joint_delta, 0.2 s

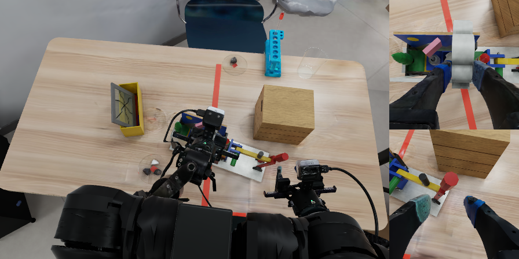R joints -37 75 -32 123 63 -35 19, 205 -192 166, 80 17 -58, 20 -98 0, 39. L joints 0 -7 41 116 7 27 72, 268 14 174, 65 -14 -75, -23 -97 -2, 22. Camera -6 22 863, 38 5 -92, 13 -99 0

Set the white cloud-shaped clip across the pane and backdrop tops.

R502496497500494500495499 L501500499500500500497478
